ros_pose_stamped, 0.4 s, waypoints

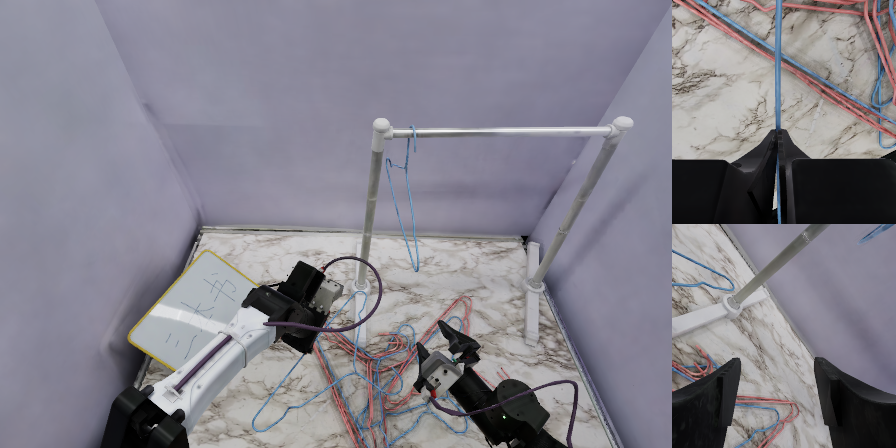R 276 -125 244, 83 55 -2, 40 -57 72, 63. L 295 126 145, 29 -28 -92, -52 -85 10, 3. Camera -47 62 896, 69 1 -72, 3 -100 1
right_pose: {position: {x: 0.2759, y: -0.1246, z: 0.2443}, orientation: {x: 0.549, y: 0.458, z: 0.695, w: 0.076}}
right_gripper: {position: 0.0627}
left_pose: {position: {x: 0.2953, y: 0.1258, z: 0.1452}, orientation: {x: 0.944, y: -0.256, z: 0.180, w: 0.100}}
left_gripper: {position: 0.0032}

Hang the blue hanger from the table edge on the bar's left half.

right_pose: {position: {x: 0.2620, y: -0.1246, z: 0.2171}, orientation: {x: 0.406, y: 0.603, z: 0.678, w: 0.110}}
right_gripper: {position: 0.0631}
left_pose: {position: {x: 0.2959, y: 0.1225, z: 0.1533}, orientation: {x: 0.864, y: -0.439, z: 0.179, w: 0.170}}
left_gripper: {position: 0.0000}
